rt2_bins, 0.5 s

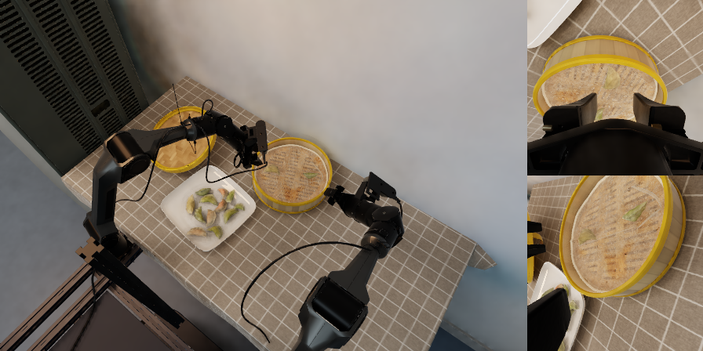R 455 -176 186, 34 64 -69, 28 -77 -58, 75. L 469 118 129, 37 -33 -87, 75 66 7, 44. Camera -40 -284 1061, 42 31 -85, 59 -81 0

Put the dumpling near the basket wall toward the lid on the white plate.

0 128 128 128 128 128 128 63 141 116 119 129 127 115 140
